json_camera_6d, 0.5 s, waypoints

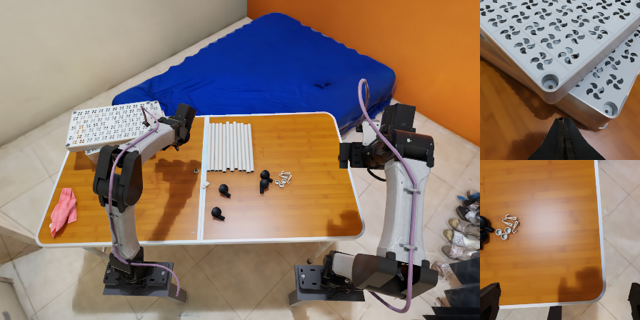R 334 -4 748, 2 8 100, 100 4 -2, 90. L -314 -95 1002, -66 -8 75, 56 -71 42, 0. Camera 947, -1 -53 -85
{"right": {"position": [0.334, -0.004, 0.748], "rotation": [0.038, -0.996, 0.079, 0.999, 0.036, -0.020], "gripper": 0.090}, "left": {"position": [-0.314, -0.095, 1.002], "rotation": [-0.502, -0.697, -0.512, 0.563, -0.713, 0.418], "gripper": 0.000}}

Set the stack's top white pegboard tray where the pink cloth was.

{"right": {"position": [0.334, -0.004, 0.748], "rotation": [0.038, -0.996, 0.078, 0.999, 0.036, -0.020], "gripper": 0.090}, "left": {"position": [-0.316, -0.092, 1.001], "rotation": [-0.488, -0.700, -0.521, 0.558, -0.709, 0.430], "gripper": 0.000}}
